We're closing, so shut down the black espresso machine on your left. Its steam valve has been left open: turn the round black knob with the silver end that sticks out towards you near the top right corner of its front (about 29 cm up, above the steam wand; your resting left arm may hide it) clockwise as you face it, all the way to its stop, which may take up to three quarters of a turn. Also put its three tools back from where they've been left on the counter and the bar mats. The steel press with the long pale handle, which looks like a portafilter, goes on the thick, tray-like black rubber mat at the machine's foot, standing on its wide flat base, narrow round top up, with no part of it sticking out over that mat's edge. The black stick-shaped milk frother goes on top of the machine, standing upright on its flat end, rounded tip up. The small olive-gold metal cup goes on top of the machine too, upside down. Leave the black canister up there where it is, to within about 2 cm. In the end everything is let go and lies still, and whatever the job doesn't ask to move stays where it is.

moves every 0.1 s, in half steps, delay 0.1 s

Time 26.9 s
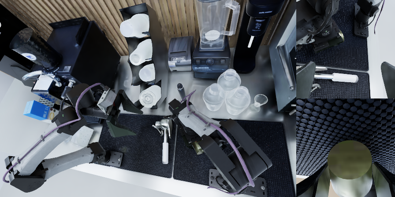C560 R499697280507598481594500535053 L451629293595522479486471405086

R507496488
R507496488
R507496488
R506496490
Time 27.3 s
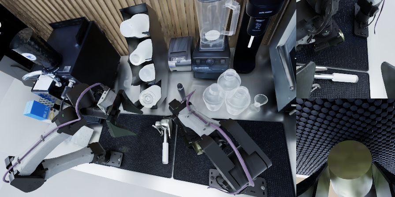C560 R499697280507598480594500535053 L451629293595522479486471405086

R504498493
R501500496
hold
hold
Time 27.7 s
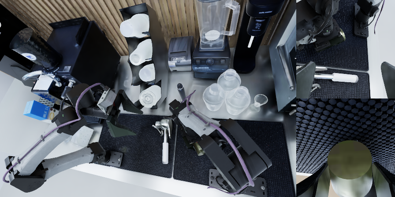C560 R500697278508597479594500535053 L451629293595522479486471405086

hold
R500506500
R500510500
R499510502502500501535
R495506505502500501535
R496506507503500503526
R492504510
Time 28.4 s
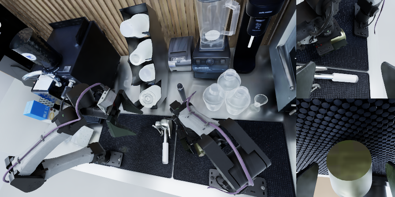C560 R500698277509597477594499535087 L451629293595522479486471405086

R492504510
R492504510
R492504510
R491478515
R489450521
R490424525505502503500
R495404522
R529390501511512503500 L518506498485496514500
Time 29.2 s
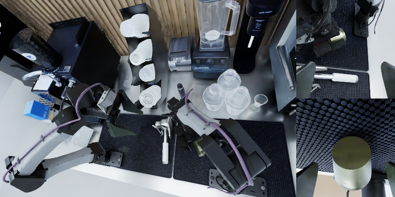C560 R498692282508598480593500536087 L451629293595522479486471405086

R560378485517520504500 L538512495470494528500
R594364471531536509500 L561528489453486551500
R610364461541546508500 L571554487439478570500
R617378457549556507500 L571578481434468586500
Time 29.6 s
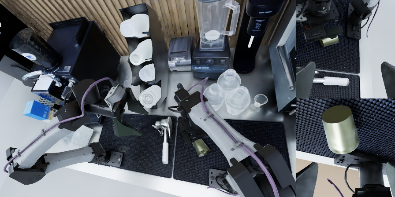C560 R507673281497600496598504519087 L462627290591532474490456411086

R618394453554562501500 L565588478438462593500
R609412459554566495500 L558596478444454598500
R603422465557570490500 L553600479446448600500
R586428473554564487500 L545606483452440598500
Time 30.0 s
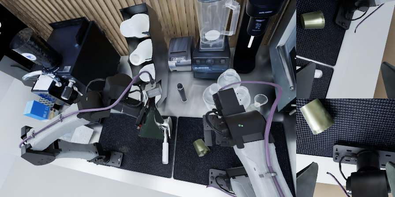C560 R524658275497596527599507485087 L477636285577558473524435427086

R577430479554560485500 L538608489456434599500
R559438488546548485500 L535612491460430596500
R547446491539540484500 L532614494461426594500
R531462499526524488500 L526622496463420591500
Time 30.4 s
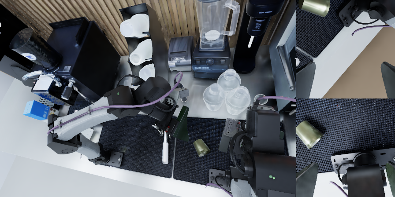C560 R533651270511589545592508461087 L489648282556580478566441454086

R523468503520516489500 L522626497466418591500
R518472506518512491500 L516628500470414588500
R516472506517510492500 L513630503471412585500
R516472506517510492500 L501626506476416580500
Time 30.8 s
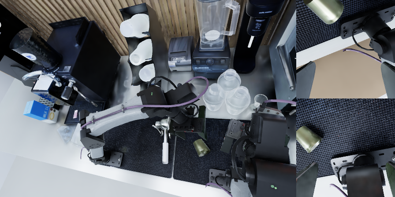C560 R534650270513588546590508458087 L500663282536591480592463493086

R514472507516508490500 L491622506479422575500
R512478507515506492500 L478604503485436565500
R510486506511506493500 L471586501489448556500
R506492509507504496500 L465562498494466545500
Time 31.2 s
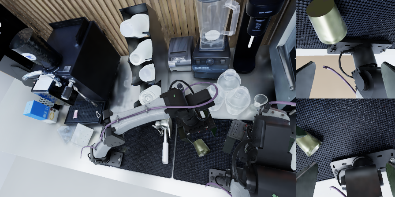C560 R535648269517585550589508456087 L504676283521596480595485527086

R504494509506502499500 L463546499496480534500
R502494510 L460540497497490530500
R500496510 L460540497498494527500
R500496508 L460540497498496527500
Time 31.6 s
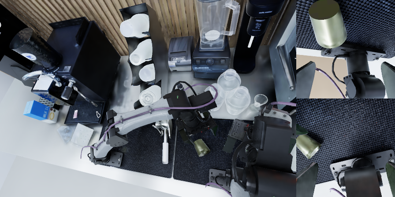C560 R536647270519584551589508454087 L504677283519596480593489534086

R499498504 L460540497498498527500
L462538497498500525500
L470528497498500519500
L481512496498500511500
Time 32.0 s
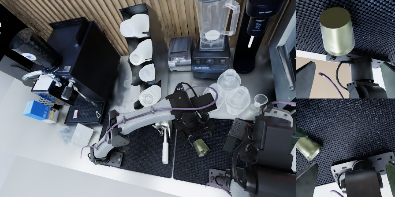C560 R537647271520583552589508454087 L500682283509597479594499535086

L489498498
L496496499
L498496499
L500496500
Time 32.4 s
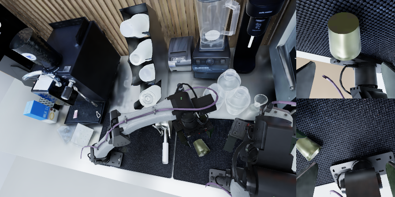C560 R537647271519583552589508455087 L499682283507598479593501535086

hold
L502496500
hold
L502496500
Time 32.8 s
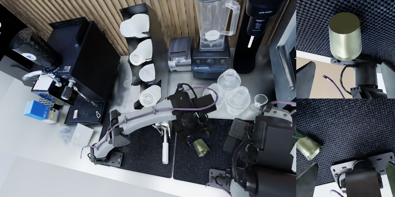C560 R536647271519583552589508455087 L499682283507598479593501536086

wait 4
L502512491500496498500
L502526483500494498500
L505540476501492498500
L519530477504490491500
L528506487504492485500
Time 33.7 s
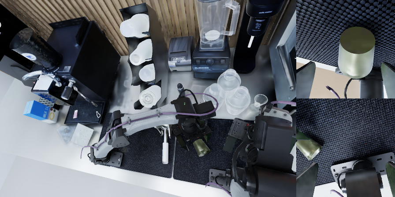C560 R536647271519583552589508455087 L496692279500597478592508537086

L532498494504492483500
L529498501504494483500
L525500502503496485500
L521498501503498487500
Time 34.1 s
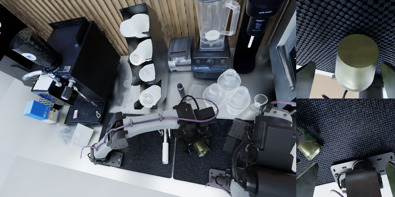C560 R536647271519583552589508455087 L498696277503598478592506540086

L520496499503498487500
L518500498503498489500
L516500498502498489500
L518498500502498489500
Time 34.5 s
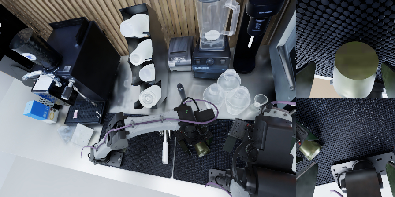C560 R536647271519583552589508455087 L498698277504598479592505540086

L516498500502498491500
L515494501502500491500
L513494501502500491500
L511494502502500493500
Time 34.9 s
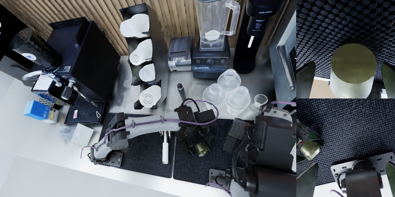C560 R536647271519583552589508455087 L499699277506598479591503540086

L509494502502500493500
L511492502502500493460
L511492502502500493460
L508490500501500494468
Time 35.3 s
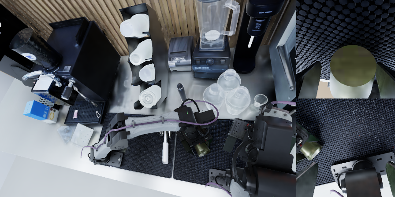C560 R536647271519583552589508455087 L500700277507598479592502540053

L506490501501500496485
L506490501501500496485
L504490501501500496485
L504490501
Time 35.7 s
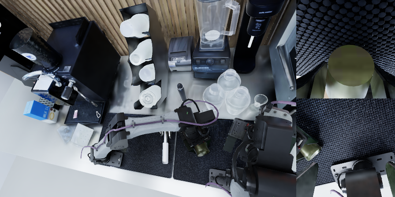C560 R536647271519583552589508455087 L500699277508598480592501540053

L502492500
L500494500
hold
hold
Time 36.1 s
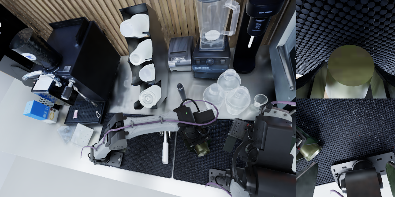C560 R536647271519583552589508455087 L500697277509598480592500540053

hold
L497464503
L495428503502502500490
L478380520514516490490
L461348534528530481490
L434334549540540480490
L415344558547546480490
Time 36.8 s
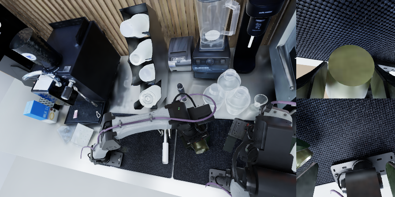C560 R536647271519583552589508455087 L497671280522597492594481528039

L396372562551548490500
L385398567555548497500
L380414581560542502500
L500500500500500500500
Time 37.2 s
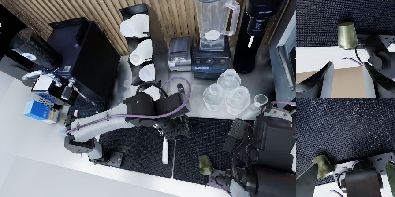C560 R536647271519583552589508455087 L483651286532594509595468504038

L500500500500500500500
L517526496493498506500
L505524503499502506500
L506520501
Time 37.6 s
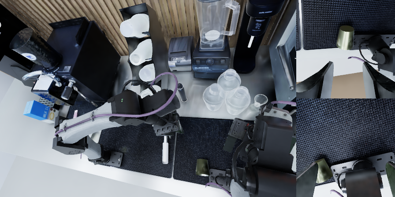C560 R536647271519583552589508455087 L482649286533594510594467505038

L506520501
R521500493500522500500 L523552478490510511500
R543500483500544500500 L541586455481516517500
R559500471500562500500 L561630428470524522522
R561500464500568500500 L575654410464530523522
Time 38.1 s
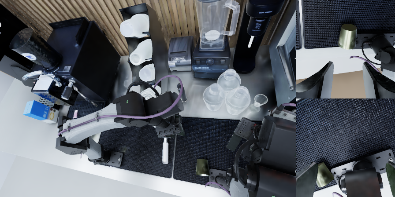C560 R542647268530583547577508437087 L485657282526596503596474502046

R546500468500554500500 L578646407463530515521
R531500474500540500500 L577628409461528508509
R515500486500520500500 L565594429467522502505
R507500494500508500500 L554570444473518498500
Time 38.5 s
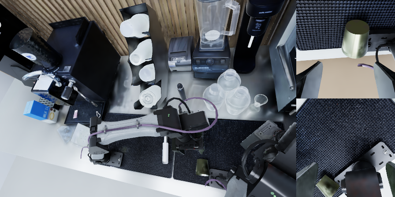C560 R549647264541583537558508419087 L494679269516598484598483494067

L537542464481512496500
L523526478487508497500
L518518487491506498500
L514518490494506499500
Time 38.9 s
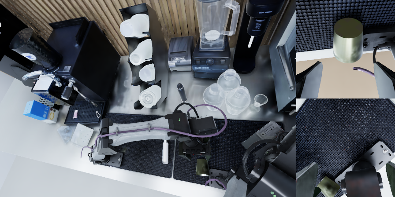C560 R549647263541583537557508418087 L497682265516596478598482492067

L513520493494504499500
L510524491494504501500
L507524494496504501500
L505516497
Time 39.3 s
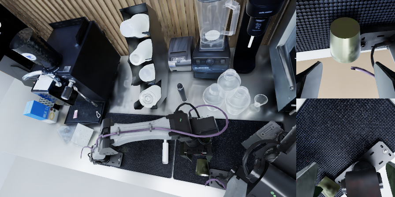C560 R549647263541583537557508418087 L498684264516596476598482491067

L503504497
L502496500
hold
hold
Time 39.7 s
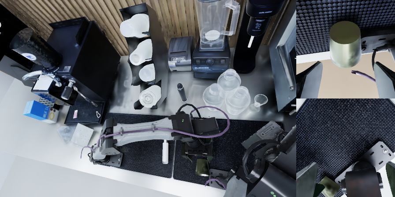C560 R549647263541583537557508418087 L499685264516596476598481490067

hold
L502516493
L503532489
L501534487
L495546487501496504500
L496548491501494504500
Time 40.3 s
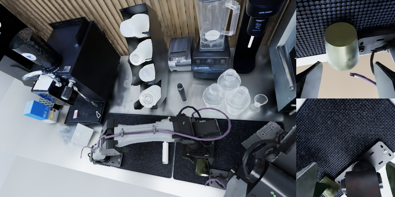C560 R549647263541583537557508418087 L500688262518595475597479488067

L496548493501494504500
L497538497501494504500
L497536497501494504500
L495538497501494504500
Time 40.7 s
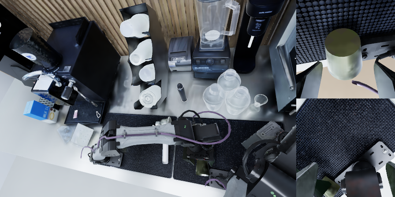C560 R549647263541583537557508418087 L500691261519595475597478489067

L493542496501494506500
L493540496501494506500
L493540496501494506500
L491538498501494506500
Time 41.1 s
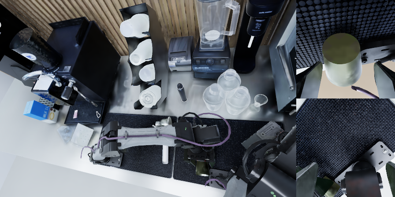C560 R549647263541583537557508418087 L501694259520595475597477489067

L490534500502494508500
L488528503502494508500
L489526505502494508500
L489524505502494508500
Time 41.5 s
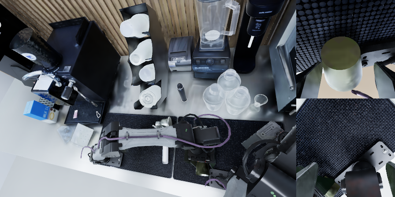C560 R549647263541583537557508418087 L501694259520595475597476489067

L487524505502494508463
L489522505502494508463
L493514504501496506478
L495512503501498504481
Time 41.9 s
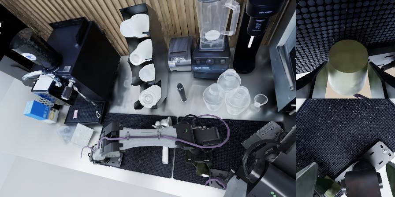C560 R549647263541583537557508418087 L500696259519595475597478491051

L495512503501498504481
L495510503501498504481
L495510503
L495510503
L497510503
L497510503
L497508503
L497508503
L499508502
L499508502
L499508502
L499508502
L499508502
L499508502
L499508502
L487508505
L478508510
L468506512
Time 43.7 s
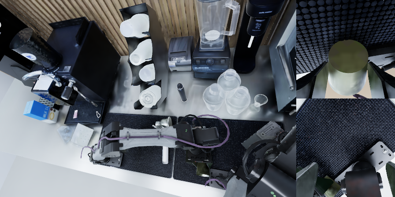C560 R549647263541583537557508418087 L500696259520595475597477492051

L463506515
L462506513504500509490
L461506509503502512490
L461506509503502514490
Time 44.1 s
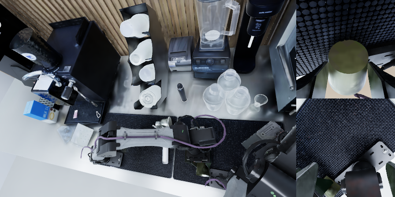C560 R549647263541583537557508418087 L500696259524594475596473492051

L462504511503502514514
L461504509503502514513
L464504511503502514511
L479490507502504508500
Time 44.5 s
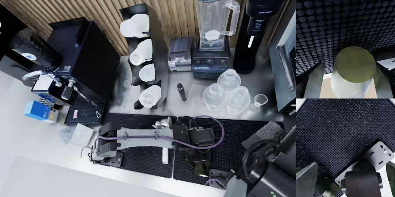C560 R549647263541583537557508418087 L496700259519595476598479493063

L495480505
L497480505
L504482499499504502500
L514486490499506504500
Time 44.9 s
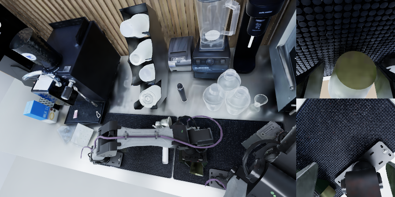C560 R549647263541583537557508418087 L492700260513596476598484491063

L519492485497506505500
L516506480497506511500
L508512475497506515500
L509508479497504511500
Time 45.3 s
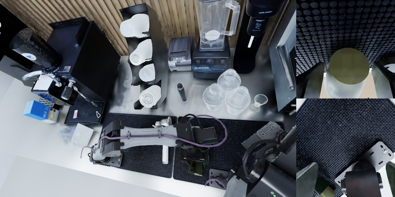C560 R549647263541583537557508418087 L494699261506597476599491489063

L507502480497504505500
L507498478
L511496479497504495500
L518498479498502492500
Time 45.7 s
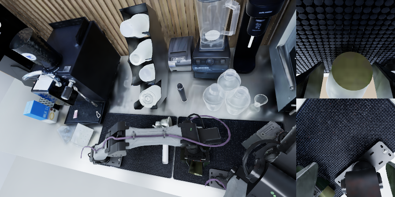C560 R549647263541583537557508418087 L493700260501597476599496489063

L518498479498502492470
L519498483498502492470
L518498489498500492482
L519498495498498492482
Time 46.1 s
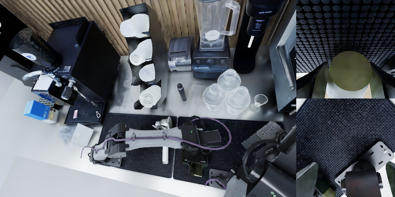C560 R549647263541583537557508418087 L493700258501597476599495487051

L516498498499498494482
L514498499499498494490
L510500500
hold
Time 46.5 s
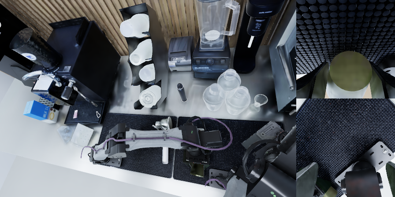C560 R549647263541583537557508418087 L495700258504597476599493487051

hold
hold
hold
hold
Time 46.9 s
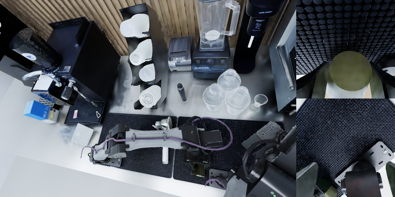C560 R549647263541583537557508418087 L496700258505597476599492487051

L496500499
L496500499
L493462504500502502490
L490426509502502501490
L468386537516510496490
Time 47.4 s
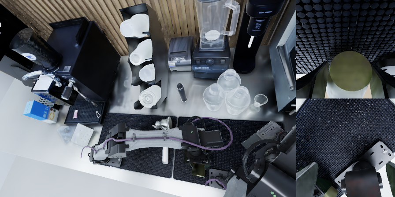C560 R549647263541583537557508418087 L496697258505597476599491488051

L442362566529516491490
L411346590543522490490
L396332612552524485490
L381344622557524488490
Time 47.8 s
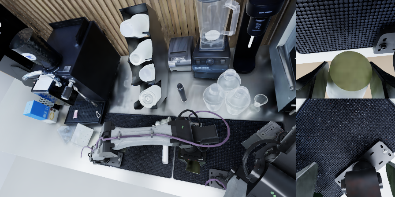C560 R549647263541583537557508418087 L489678265511599487597487479051

L369364622559524496490
L360384617560524502490
L353392616561522506490
L348394619563518505490
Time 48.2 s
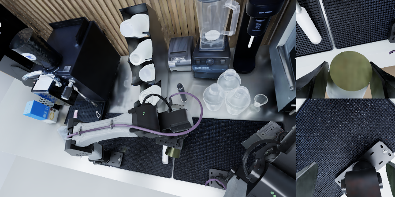C560 R549647263541583537557508418087 L470657281516598513593489466051

L349390623565516505490
L348394628565510505490
L348396630565504507490
L349402632568496508490
